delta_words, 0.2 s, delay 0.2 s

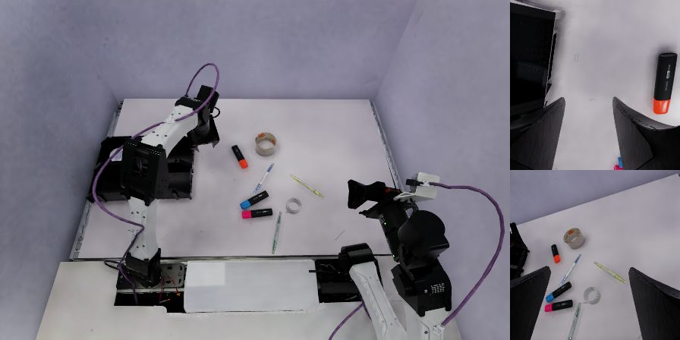R 288 624 328, -7 10 99, 93 36 3, 82. L -165 859 609, -11 93 34, 95 -1 32, 51. Camera 955, 2 86 51, 100 -2 0

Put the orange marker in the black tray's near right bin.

R right 0 L right 64 down 1 away 7 tipaway 2 ccw 6 tipleft 2 close 1
